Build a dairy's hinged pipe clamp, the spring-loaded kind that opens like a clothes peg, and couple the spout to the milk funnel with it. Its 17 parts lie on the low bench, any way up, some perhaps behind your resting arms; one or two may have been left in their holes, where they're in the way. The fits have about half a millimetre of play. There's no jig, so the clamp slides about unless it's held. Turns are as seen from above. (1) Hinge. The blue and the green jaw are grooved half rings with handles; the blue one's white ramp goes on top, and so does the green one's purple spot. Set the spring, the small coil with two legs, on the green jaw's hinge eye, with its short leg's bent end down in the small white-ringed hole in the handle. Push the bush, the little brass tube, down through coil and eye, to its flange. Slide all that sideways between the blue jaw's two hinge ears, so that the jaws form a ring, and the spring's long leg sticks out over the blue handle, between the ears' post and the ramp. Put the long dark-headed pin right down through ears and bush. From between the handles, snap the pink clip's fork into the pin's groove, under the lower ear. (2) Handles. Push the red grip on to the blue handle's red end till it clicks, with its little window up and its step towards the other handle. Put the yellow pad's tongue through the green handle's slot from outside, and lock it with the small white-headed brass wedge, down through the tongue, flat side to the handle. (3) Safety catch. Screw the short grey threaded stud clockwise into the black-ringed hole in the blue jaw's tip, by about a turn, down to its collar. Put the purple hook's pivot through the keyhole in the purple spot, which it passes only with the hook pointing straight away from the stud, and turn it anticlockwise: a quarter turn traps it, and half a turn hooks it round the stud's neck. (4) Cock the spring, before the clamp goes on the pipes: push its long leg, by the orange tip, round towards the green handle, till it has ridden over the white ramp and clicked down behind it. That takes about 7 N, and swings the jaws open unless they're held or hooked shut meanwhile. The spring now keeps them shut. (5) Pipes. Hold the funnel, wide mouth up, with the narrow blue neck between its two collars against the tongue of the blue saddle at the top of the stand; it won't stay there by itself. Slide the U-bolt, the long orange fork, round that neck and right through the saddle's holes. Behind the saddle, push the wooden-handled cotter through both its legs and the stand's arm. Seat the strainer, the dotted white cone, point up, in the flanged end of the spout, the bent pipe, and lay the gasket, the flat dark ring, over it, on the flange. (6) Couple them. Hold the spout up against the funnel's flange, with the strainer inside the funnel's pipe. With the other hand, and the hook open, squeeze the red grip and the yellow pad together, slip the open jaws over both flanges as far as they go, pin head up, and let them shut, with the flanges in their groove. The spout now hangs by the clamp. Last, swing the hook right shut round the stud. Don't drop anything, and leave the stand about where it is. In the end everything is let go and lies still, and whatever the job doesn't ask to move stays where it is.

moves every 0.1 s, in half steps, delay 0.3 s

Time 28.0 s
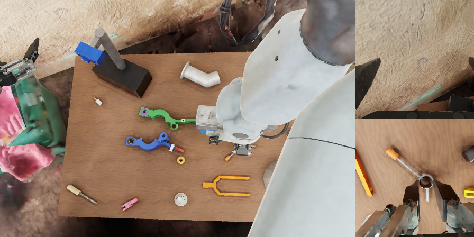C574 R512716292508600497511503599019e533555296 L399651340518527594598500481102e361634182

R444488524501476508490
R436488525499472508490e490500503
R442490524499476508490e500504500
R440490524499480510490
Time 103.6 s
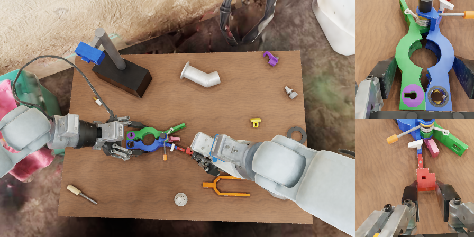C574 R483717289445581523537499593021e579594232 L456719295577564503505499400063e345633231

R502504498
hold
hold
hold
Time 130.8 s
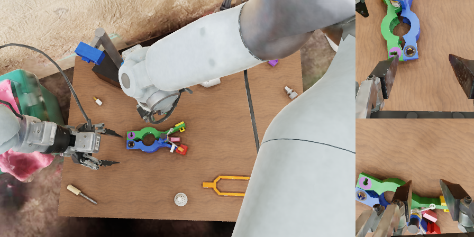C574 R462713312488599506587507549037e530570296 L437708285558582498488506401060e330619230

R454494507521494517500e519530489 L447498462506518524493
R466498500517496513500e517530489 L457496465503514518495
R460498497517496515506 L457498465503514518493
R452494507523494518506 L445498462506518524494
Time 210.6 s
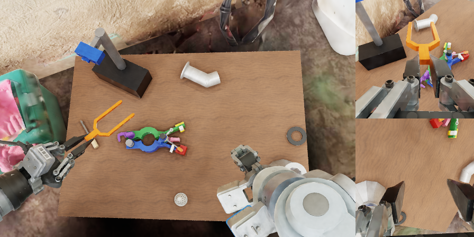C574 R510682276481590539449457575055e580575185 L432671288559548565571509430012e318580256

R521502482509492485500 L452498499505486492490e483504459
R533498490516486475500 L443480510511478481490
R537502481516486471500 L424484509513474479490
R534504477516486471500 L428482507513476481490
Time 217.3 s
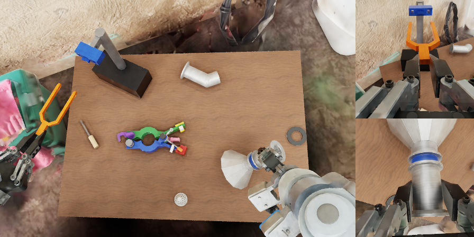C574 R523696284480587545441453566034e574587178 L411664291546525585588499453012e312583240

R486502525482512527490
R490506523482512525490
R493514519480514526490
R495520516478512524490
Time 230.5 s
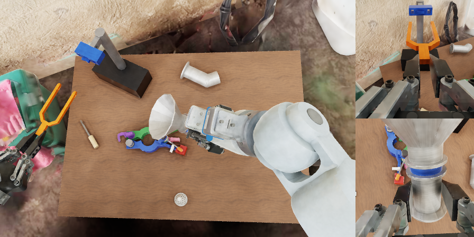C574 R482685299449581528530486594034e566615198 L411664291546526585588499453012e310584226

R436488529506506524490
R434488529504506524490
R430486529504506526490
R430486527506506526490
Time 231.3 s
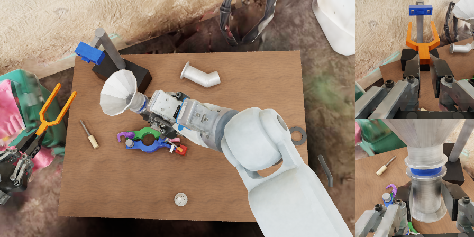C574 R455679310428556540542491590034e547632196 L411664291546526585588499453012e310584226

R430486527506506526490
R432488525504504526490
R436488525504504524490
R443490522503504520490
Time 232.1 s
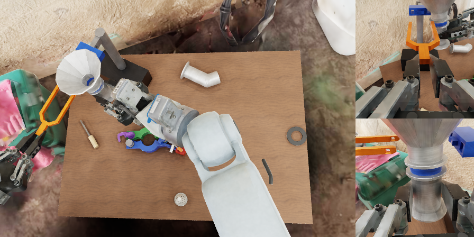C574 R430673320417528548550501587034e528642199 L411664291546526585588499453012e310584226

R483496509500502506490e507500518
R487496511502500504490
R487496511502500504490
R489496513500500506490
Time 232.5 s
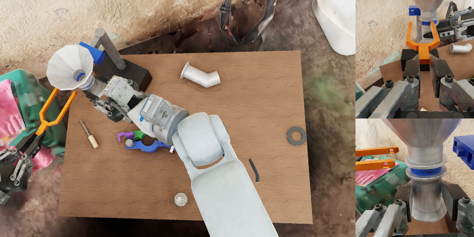C574 R426673322416523549551502586034e525644201 L411664291546526585588499453012e310584226

R487494511500500506490
R487496513502502506490
R491496509e507500514
R494498502e513498511
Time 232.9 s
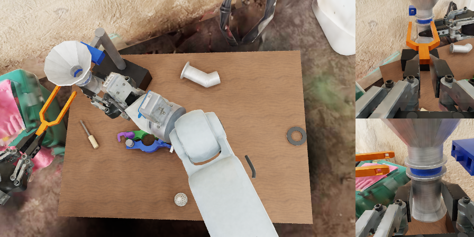C574 R425672324416520550552503586034e525644203 L411664291546526585588499453012e310584226

hold
R496498498
R496498500
R496496500
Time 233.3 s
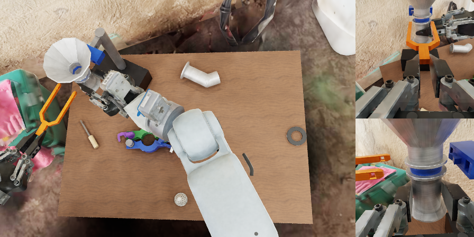C574 R424672325416519551552503585034e525644205 L411664291546526585588499453012e310584226

R496496500
R496496500
R496496500
R496498500
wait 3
R500498502 L504500506
R502498504 L507500510
R502498506 L509500513
R502500506 L509500513
R504500506e515496513 L509500513
R504500506e517496513 L507502514
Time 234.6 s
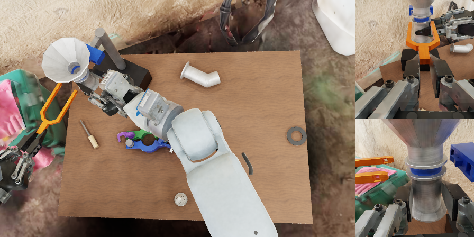C574 R424671326416519550552503585034e526644205 L412665292546526585588499453012e310584226

R504502504 L507502514502502500490
R502500504 L507502514
R504500504 L505502516
R504502504 L507502516
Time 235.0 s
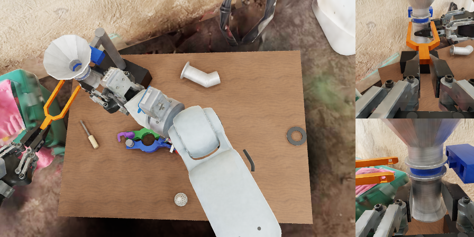C574 R424671327416519551552503585034e527644207 L413665295546525585588499452012e311586227

R504502506 L505502510
R505502508 L502502504
R504500506e511498509
R504502502e511496507
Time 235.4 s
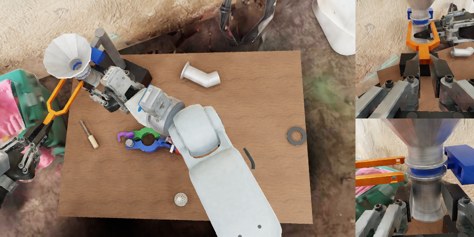C574 R425671327416519550552503585034e528644208 L414665297546525585588499452012e311587227

hold
hold
hold
L500500502
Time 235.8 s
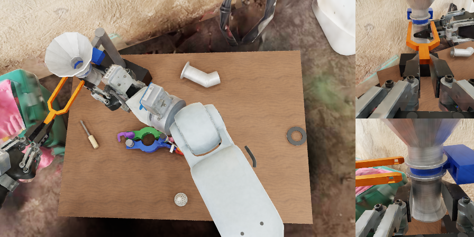C574 R425671328416519550552503585034e529643209 L414665297546525585588499452012e311587227

L500500506
L502500506
L502500506
L502500506
L503500508
L502500506
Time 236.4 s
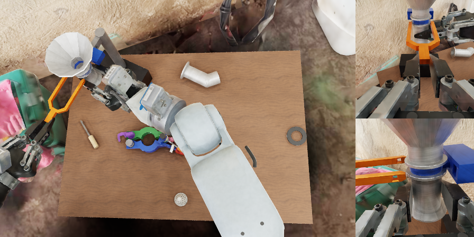C574 R425671328416519550552503585034e529643209 L415665298546525585588499452012e311587228

L502500506
L502500506
L502498506
L502500506
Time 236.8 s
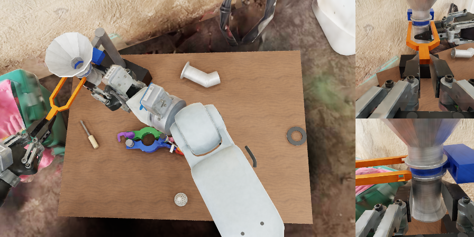C574 R425671328416519550552503585034e529643209 L415665300546525585588499452012e311588228

L502500506
L502500506
L502500506
L504500506
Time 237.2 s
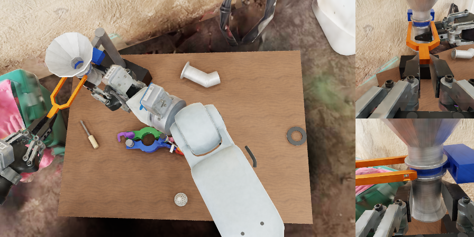C574 R425671328416519550552503585034e529643209 L416665301546525585588499452012e312588228

L504498506
L505498508e501506492
L505500508e501506490
hold
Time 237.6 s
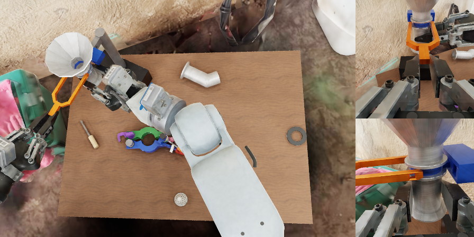C574 R425671328416519550552503585034e529643209 L417665302546525585588500452012e312589228

hold
hold
hold
L502500504
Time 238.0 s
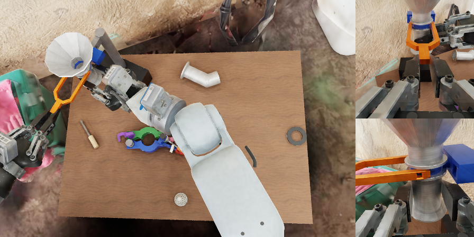C574 R425671328416519550552503585034e529643209 L417665303547525585588499452012e312590228

L505500510
L507498514
L507498514
L507498514
L507500514
L505500512
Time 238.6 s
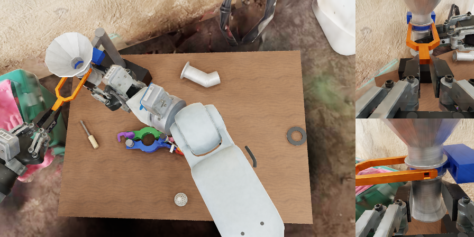C574 R425671328416519550552503585034e529643209 L418665305546525585588499452012e312591228

L505498508
L502498506
L502498506
L502498506
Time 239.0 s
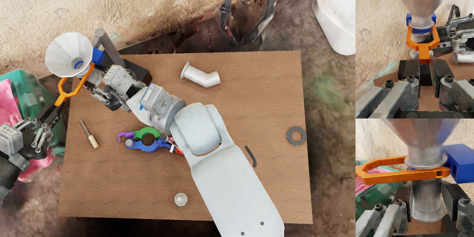C574 R425671328416519550552503585034e529643209 L419665307546525585588499452012e313592229

L502500506
L502500506
L502498504
L502498504
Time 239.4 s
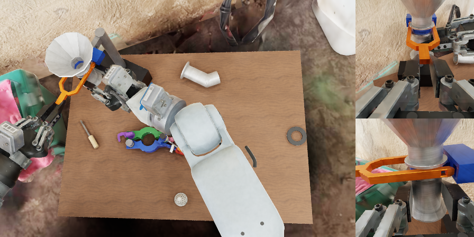C574 R425671328416519550552503585034e529643209 L420665308546525585588499452012e313592229

L502498504
L502498506
L505500508
L505500510
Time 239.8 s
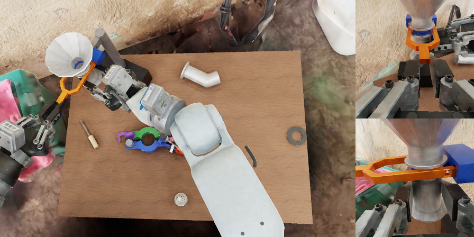C574 R425671328416519550552503585034e529643209 L420665308546525585588499452012e313593230

L503500508
L502500504
hold
hold
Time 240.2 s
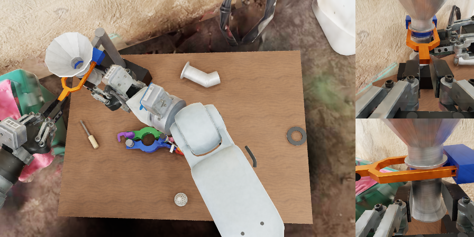C574 R425671328416519550552503585034e529643209 L421665310546525585588499452012e314594230

hold
L500498502
L502496506498500502490
L502496506
L502494506496502502490
L505496510
L507496514
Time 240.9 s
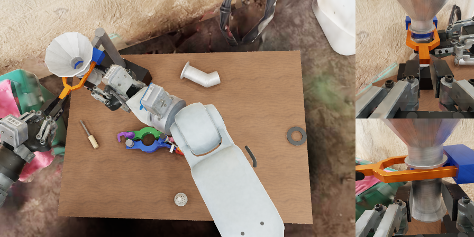C574 R425671328416519550552503585034e529643209 L421665311546526585588500452012e314594231

L509498515
L509498517
L509498517
L509496515
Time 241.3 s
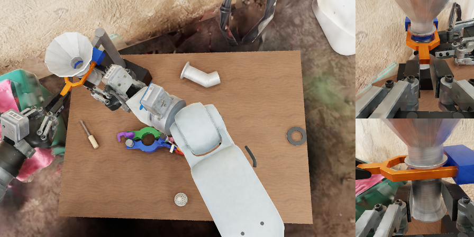C574 R425671328416519550552503585034e529643209 L423665313547528584588500452012e314594232

L507496510
L505498510
L505498510
L507498512
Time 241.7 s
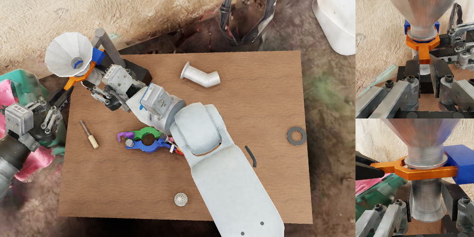C574 R425671328416519550552503585034e529643209 L424665315547528584588500452012e315595233

L507498512
L502498506504500498490
L500500500506500498490
hold
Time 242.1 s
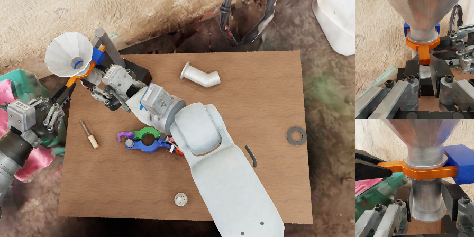C574 R425671328416519551552503585034e529643209 L425665317547528584588500452012e315596233

hold
hold
hold
R500498500500500500528
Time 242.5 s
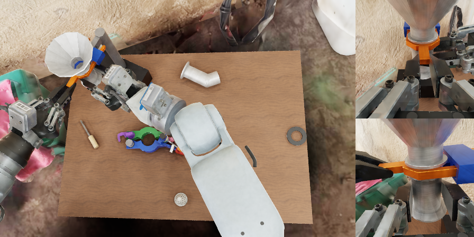C574 R425671328416519550552503585034e529643209 L425665317547526584587500452012e316597233

R500498500500500500528
R500498500500500500522
R500500500500500500506
hold
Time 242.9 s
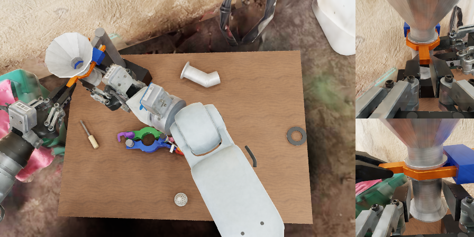C574 R425671328416519550552503585058e529643209 L425665317547526585587500452012e316597233

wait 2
R521496488
R542492477
R552490470
R550488468
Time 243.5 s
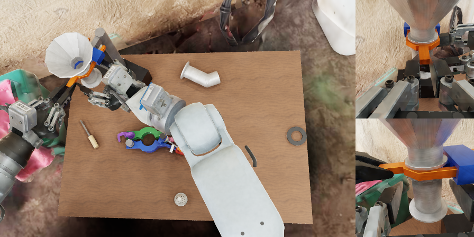C574 R428671327416519550552503585060e531642207 L425665317547526585587500452012e316597233

R535496461493500492500
R521508456487502483500
R501510452482502477500
R489516453478504476500
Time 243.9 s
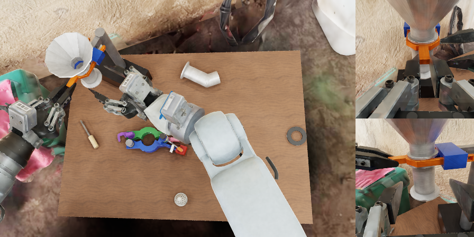C574 R436670321416522550552504585060e537639202 L425665317547526585587500452012e316597233

R482514451478502474495
R480514449478502474495
R480514451478502474494
R479514453478502476500
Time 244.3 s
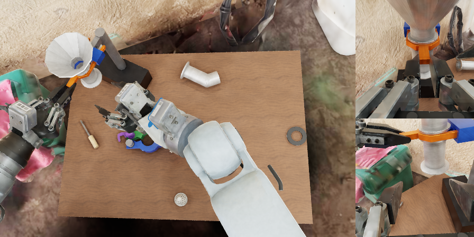C574 R437677311426549547557508582058e540637198 L425665317547526585587500452012e316597233

R479512455478504476500
R479514455478504476500e662384769
R498552440473504466500e622390752
R510586421469506464500e558422688
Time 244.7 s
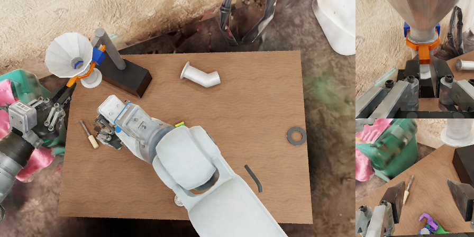C574 R432678304433562541560512579054e543634207 L425665317547526585587500452012e316597233

R515588427476506468500e515458619
R490568451493504486489
R469558466502510502489
R471566464500512502492
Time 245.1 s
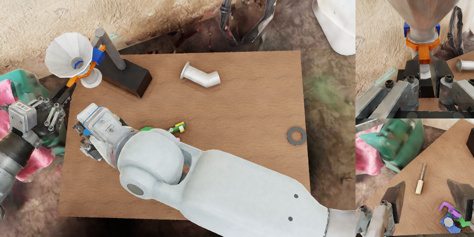C574 R430689293447578533566513574052e555626234 L425665317547526585587500452012e316597233

R472564478510516503500e470526494
R476556500520520505500e467526492
R488542495514510501500
R488536497512510501500
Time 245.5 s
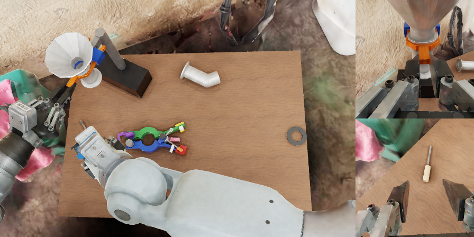C574 R424699290449573545574510566043e550630235 L425665317547526585587500452012e316597233

R487530511518514503500
R486536499514512503500
R494528496508506499500
R496522500504504500500
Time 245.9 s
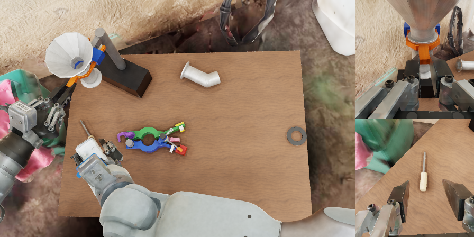C574 R421704292452567557579504561043e546633233 L425665317547526585587500452012e316597233

R494516504
R494518502504502500500
R492516503
R494518500502502500500
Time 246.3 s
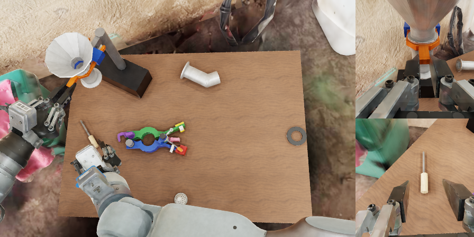C574 R421709293454564562582502558043e541637231 L425665317547526585588500452012e316597233

R494514502504502502500
R494512500
R498510498
R498502498
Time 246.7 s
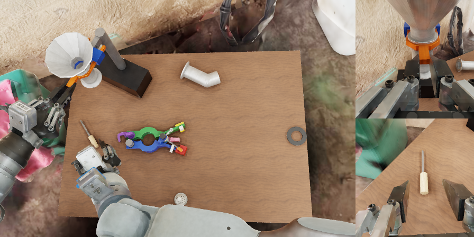C574 R420711294455562565582501557043e539637231 L425665317547526585588500452012e316597233

hold
hold
hold
hold
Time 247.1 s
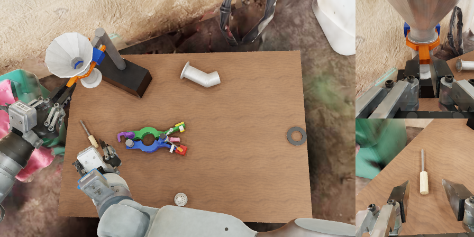C574 R420712294455562565582501557043e538638230 L425665317547526585588500452012e316597233

hold
R494514504500502500483
R491524509500504500483
R495526510500504498488
R499518510
R501514510
R499514508
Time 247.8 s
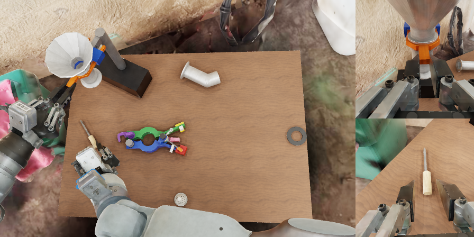C574 R418716295456562565583501555027e536639230 L425665317547526585588500452012e316597233

R499516510
R499514510
R501512510
R501508510
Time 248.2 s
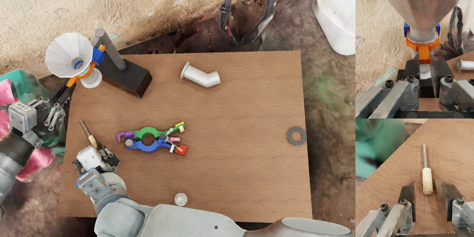C574 R417719295456562565583501555026e534640231 L425665317547526585588500452012e316597233

R501506510
R501502508
R500500506
R502500506500500500474
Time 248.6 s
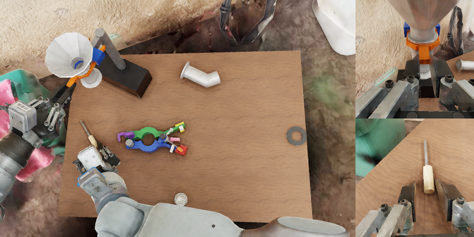C574 R417720296456562565583501555026e533640231 L425665317547526585588500452012e316597233

R502500506500500500474
R502500506500500500485
R504500506500502500490
R504500506500502500490
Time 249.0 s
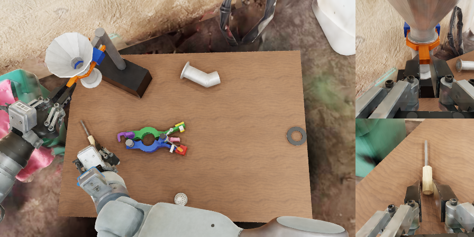C574 R416720296456562565583501556012e533641231 L425665317547526585588500452012e316597233

R504500506500502500490
R502500504
R502500504
R502500504
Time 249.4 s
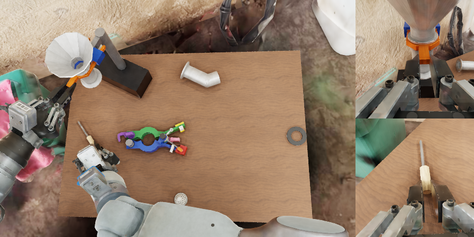C574 R417720297456562565584501555012e533641231 L425665317547526585588500452012e316597233

R502500504
R502500504
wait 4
L500500500500500500514
L500500500500500500509
L500500500500500500506
L498506496
L498506496
L498506496
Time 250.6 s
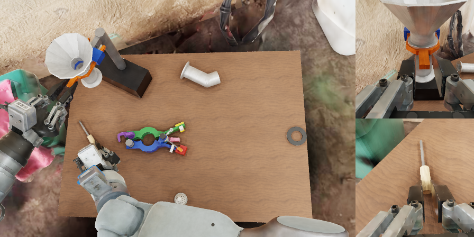C574 R417720297457562565584501555012e534640231 L425664317547524585587500452020e316597233

R508472501500498498490 L498504498
R514442501500496498490 L498504498
R508442505 L500504498
R510442505500494502490 L500504498
R522438502500490500490 L498504498
R529426508500490500490 L498504498
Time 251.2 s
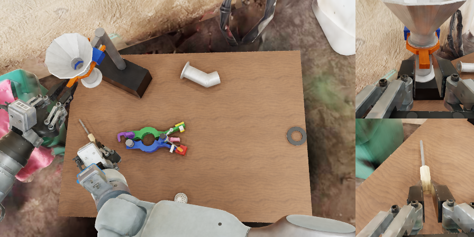C574 R419713297456562565583500556012e538638232 L425664317547525585587500452020e316597233

R512450503e530484494
R512448503500494502490e527484490 L495490488
R522442498498492500490 L491478481
R528428504500492500490 L490470475
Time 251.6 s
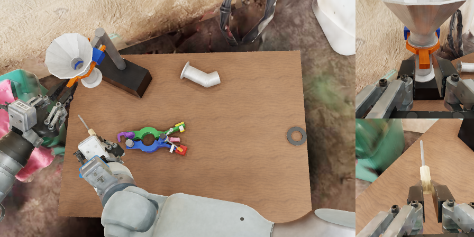C574 R424702299453563562580500560012e546633233 L425664317547525585587500452020e315596233

R514448505 L495482482
R514450503500494502490 L505494480488502501500
R522442500498492500490 L508500473478504504500
R529426510502492500490 L516492469478508504500
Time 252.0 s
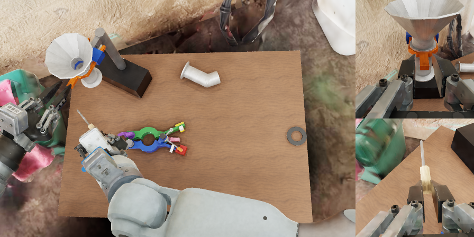C574 R428691299451563559577500564012e553628233 L423660314547525585588500452020e313592231

R514448505502494500490 L513490481490506501500
R516452505500494500490 L511490483490504501500
R524442502498492500490 L510498475480504503500
R533426512502490500490 L514492473478506504500
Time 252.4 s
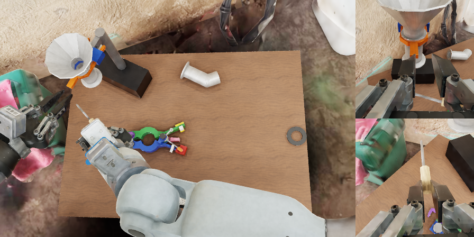C574 R433681299448565556573501568012e561620234 L425661308549538579586495449020e311586230

R519450507502494500490e530456522 L511490485490506501500
R529464516502494500490e534448522 L519490489490504501500
R543468519500490500490 L527498482482504503500
R558462532500490498490 L537490481482504503500
